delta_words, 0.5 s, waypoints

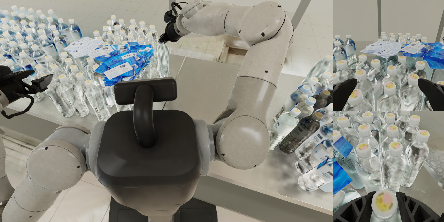R -28 516 839, -55 68 49, 66 0 75, 29. L -467 458 536, 31 27 91, 95 -2 -32, 82. Camera 771, -1 78 62, 100 2 0

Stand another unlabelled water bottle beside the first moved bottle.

R right 155 up 41 away 65 tipaway 7 cw 26 tipleft 3 close 29
